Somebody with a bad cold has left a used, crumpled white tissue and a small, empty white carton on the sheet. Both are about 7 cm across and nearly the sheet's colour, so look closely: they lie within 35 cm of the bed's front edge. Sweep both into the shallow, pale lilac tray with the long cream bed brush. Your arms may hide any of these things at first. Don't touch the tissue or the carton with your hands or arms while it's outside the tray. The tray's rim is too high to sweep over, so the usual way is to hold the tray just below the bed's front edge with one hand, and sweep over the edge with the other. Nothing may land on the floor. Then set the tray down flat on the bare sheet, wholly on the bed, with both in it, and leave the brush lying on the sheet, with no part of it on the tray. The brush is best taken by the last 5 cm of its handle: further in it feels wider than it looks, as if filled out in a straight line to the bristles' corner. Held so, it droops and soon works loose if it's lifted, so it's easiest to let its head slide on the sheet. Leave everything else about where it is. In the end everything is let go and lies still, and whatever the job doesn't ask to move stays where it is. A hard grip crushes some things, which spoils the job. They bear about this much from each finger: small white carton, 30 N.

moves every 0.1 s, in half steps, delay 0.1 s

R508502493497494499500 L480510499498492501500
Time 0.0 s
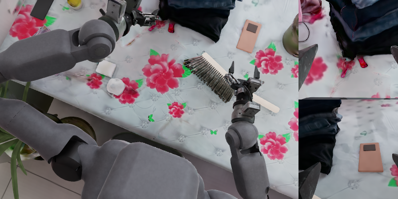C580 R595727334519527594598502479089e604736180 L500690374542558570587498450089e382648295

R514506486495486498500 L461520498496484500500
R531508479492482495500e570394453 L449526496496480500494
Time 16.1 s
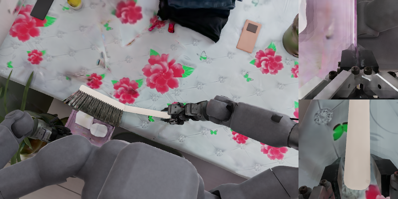C580 R514768285436577501501499600037e618645250 L429777253560576476462501408003e372652212

R494498485
R494500485
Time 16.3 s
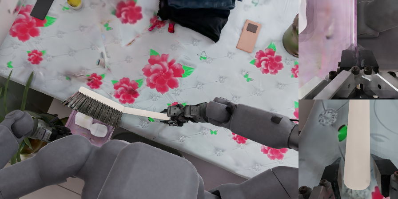C580 R514768283436577501501499600037e618645250 L429777253560576476462501408003e372652212

R494500485
R494500485
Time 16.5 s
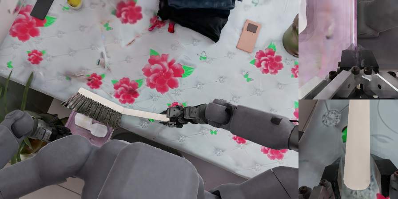C580 R513768282436577501501499600037e618645249 L429777253560576476462501408003e372652212

R495500487
R497500493
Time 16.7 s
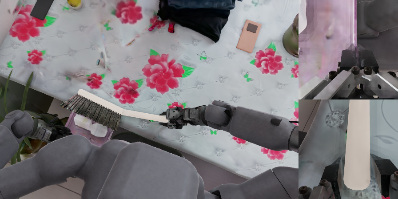C580 R513768281436577501501499600037e618645249 L429777253560576476462501408003e372652212

hold
hold
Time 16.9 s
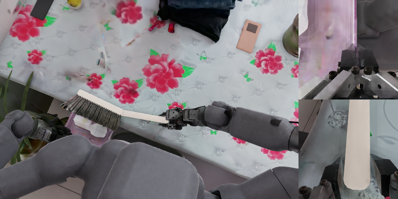C580 R512768280436576501501500600037e618645249 L429777253560576476462501408003e372652212

hold
R497498493
R495498487
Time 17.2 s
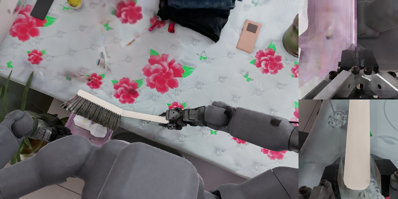C580 R512768280436576501501500600037e618645249 L429777253560576476462501408003e372652212

R493498483
R494498485498498501490
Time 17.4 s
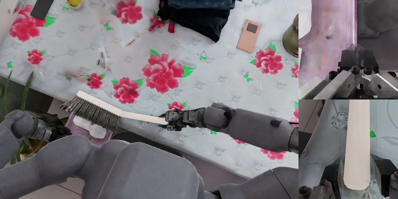C580 R512768279436577501501500600037e618645249 L429777253560576476462501408003e372652212

R506498509
R518500534
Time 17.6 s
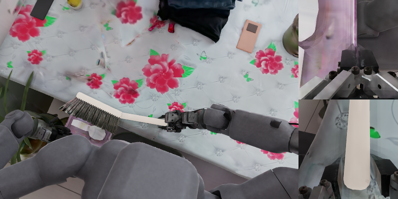C580 R512768277435576500501500600037e618645249 L429777253560576476462501408003e372652212

R525500559 Le503512486
R529498568 Le502514484
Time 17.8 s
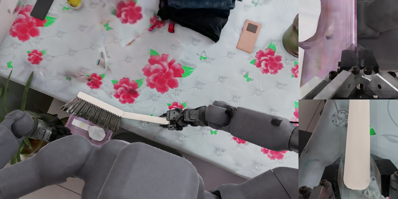C580 R514768280435576499500501600037e618645249 L429777253560576476461501408003e372652212

R530498570502504499490 L501480502
R530500570 L499458498
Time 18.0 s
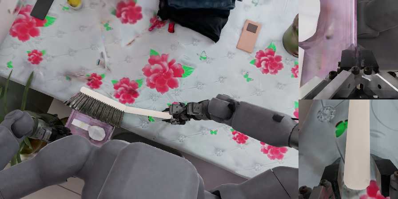C580 R517768286436576499500501600037e618645250 L429776253560576476462501408003e372653210

R528500566 L499440498499500503498
R528498566 L500432500
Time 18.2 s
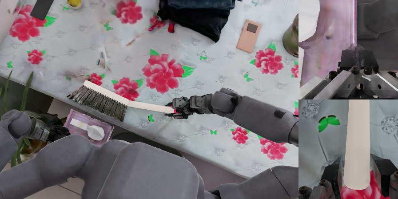C580 R520768292436577500501501600037e617645251 L429771253560576476463501407003e374649208

R517498545 L500456500
R518498547 L505466513
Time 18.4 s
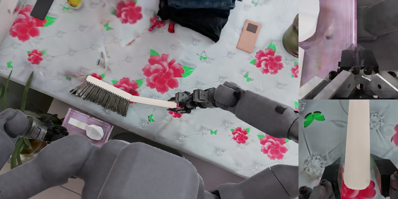C580 R522768298436577500501501600037e617646252 L429765253560577476463500407003e377645207

R521498554 L514458529
R528498571503504501490 L516472545e486514514
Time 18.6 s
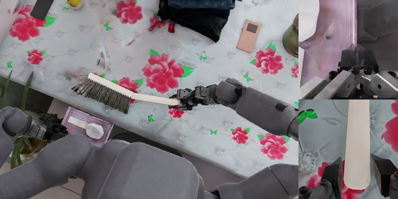C580 R524768301436577500501501600037e616646253 L430761255560576476463500407003e377643207

R530498570 L519490555e473532530
R529500568 L524496561
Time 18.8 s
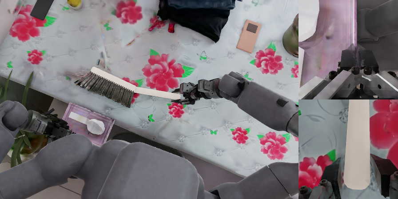C580 R527768308435576501502501600037e615647254 L432759260559577476463500407003e375644210

R529498568 L521498558
R529498568 L521500558
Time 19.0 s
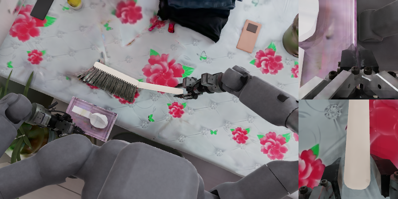C580 R530768313435576501502501600037e614648256 L435759266560577476463500407003e372647215

R530498570 L520500561
R530500570 L520498563
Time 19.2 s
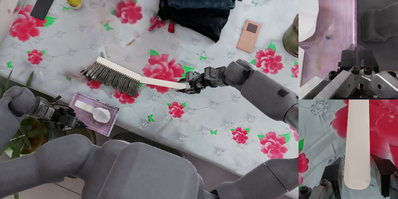C580 R532768318435576501502501600037e614649258 L437759271559577476462500407003e370649219

R529500568502504499490 L520498563e482514563
R523498560 L520498561e484512564
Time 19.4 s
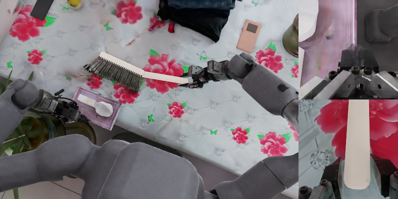C580 R536768326435576501503501600037e612651261 L440759279560577476462500407003e367653227

R520498550 L518498557
R510498531 L509498535
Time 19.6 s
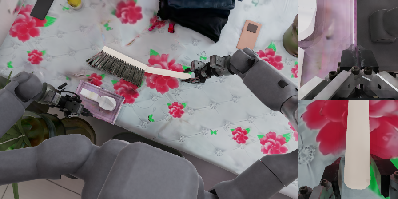C580 R538768330436577502503501600037e611652263 L443759285560577476462500407003e365654234

R502498516 L505498530
R498498505 L509498535
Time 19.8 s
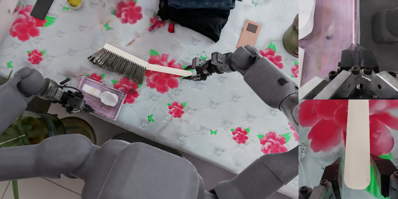C580 R539768333436577502504500600037e610653263 L444759288559577476462500407003e364656238

R498496505 L511498539
R498496505 L505498524
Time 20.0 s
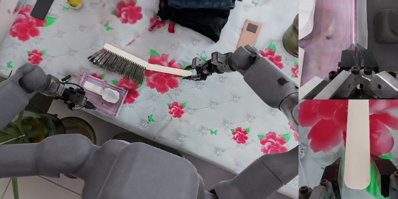C580 R539768333436577502504500600037e610653264 L445759291559577476462500407003e363657240

R498498505 L500506511
R498498505 L498514505
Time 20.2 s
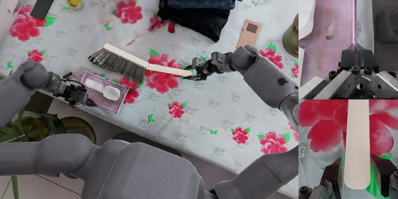C580 R539768333436577502504500600037e610653264 L446760294559577476462500407003e363659243

R497498503 L497516503
L498514501e501494513
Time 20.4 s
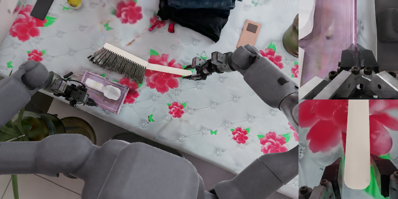C580 R539768333436577502504500600037e610653264 L446762295559577476462500407003e363659245

L498512501e501494513
L496508500
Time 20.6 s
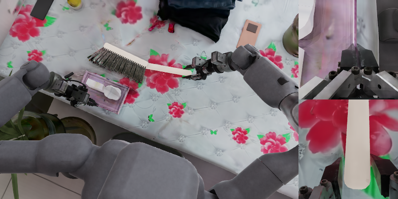C580 R539768333436577502504500600037e610653264 L447763295560577476463500407003e363659246

L496508501
L496510500
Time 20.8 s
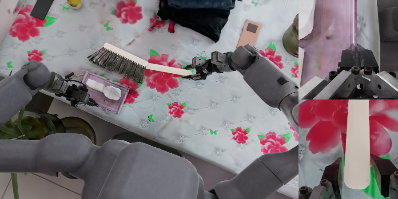C580 R539768333436576502504500600037e610653264 L447764295560577476462500407003e363659247

L495506498
L496502500
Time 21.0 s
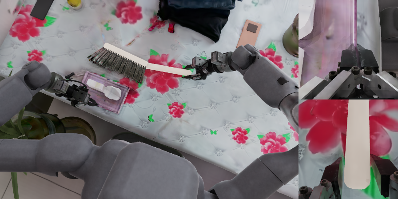C580 R539768333436576502504500600037e610653264 L447765295560577476462501407003e363659248

L496500500
L495500498
L497500497
L497500497
L497500497
hold
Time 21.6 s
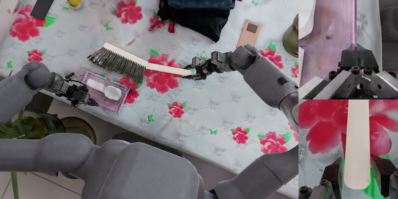C580 R539768333436576502504500600037e610653264 L447765295560577476462501407003e363659248

hold
hold
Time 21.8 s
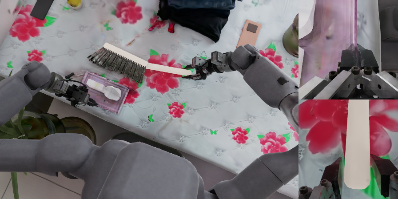C580 R539768333436576502504500600037e610653264 L446765295559577476462500407003e363659248

hold
R500500500500500500530 L500500500500500500530
R500500500500500500530 L500500500500500500530
R500500500500500500527 L501498502500500500523
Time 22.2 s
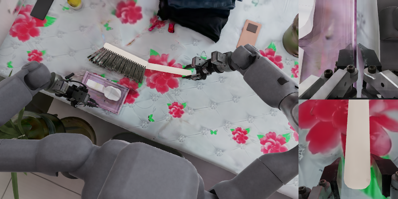C580 R539768333435576502504500600047e610653264 L446765295559577476462500407016e363659248

R502500499500500500510 L501498502500500500508
hold
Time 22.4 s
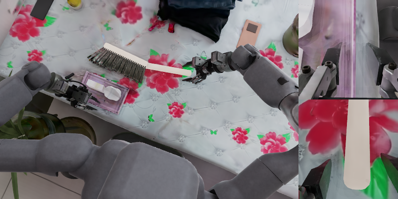C580 R539768334435576502504500600065e610653264 L446765295559577476462500407031e363659248

hold
hold
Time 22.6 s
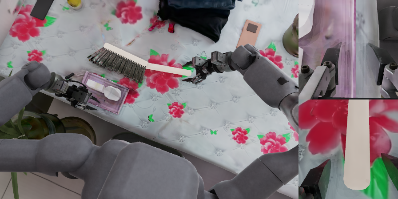C580 R539768334435576502504500600066e610653264 L446765295559577476462500407032e363659248

hold
R506486498 L497484503
R510470498 L491468504
R517444500 L484446508502500499505
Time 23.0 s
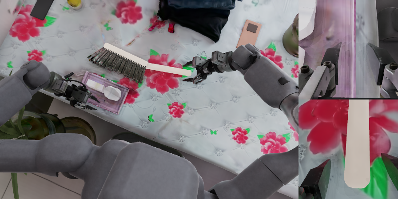C580 R540766333435576502504500600066e610652263 L446763295559577475462500407032e363659246

R519426499 L482430509502500499505
R527414502500500500512 L477422513503500501529
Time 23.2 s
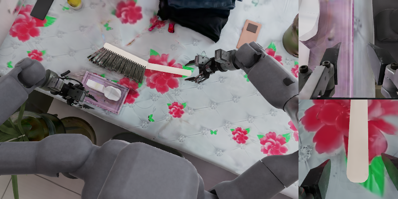C580 R542760333435576502504501600066e611649261 L444757295560576475462500407034e363658243

R530412501500500500512 L474418515503500501527e511464472
R531422503502502499519 L472426517502500499540e512456482
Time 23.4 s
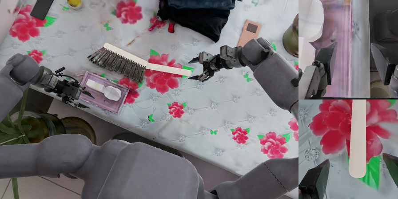C580 R544752333435576501503501600072e612645257 L442748296560576476462500407050e364656239

R529430504502502499513 L468440512501500502532
R515460500500500500508 L481468507501500502522
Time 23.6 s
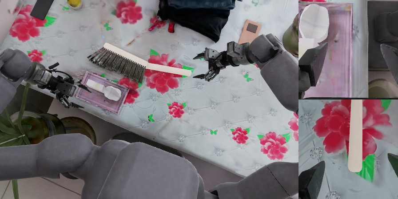C580 R547744333436576502504501600083e613642254 L439741298560576476462500407073e365652237

R503486503 L495492504501500502509
hold
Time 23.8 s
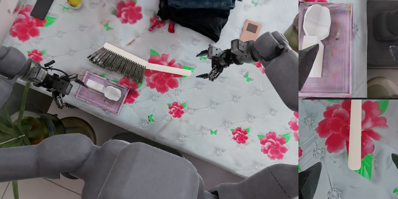C580 R549741333436576502504501600088e613640253 L437738299559577476462500407087e365651236

hold
hold
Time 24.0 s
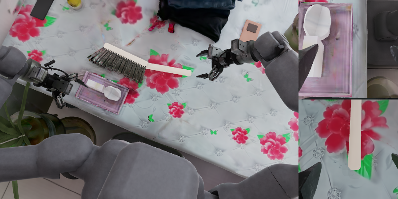C580 R549741333436576502504501600088e613640253 L437738299559577476462500407088e365651236

hold
hold
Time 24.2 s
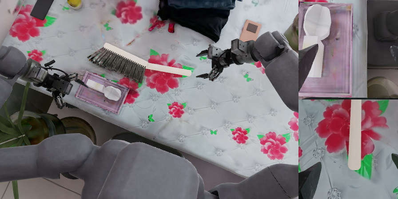C580 R549741333436576502504501600088e613640253 L437738299559577476462500407088e365651236

hold
hold
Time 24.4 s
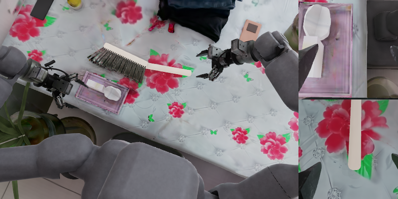C580 R549741333436577502504501600088e613640253 L437738299559577476462500407088e365651236

hold
hold
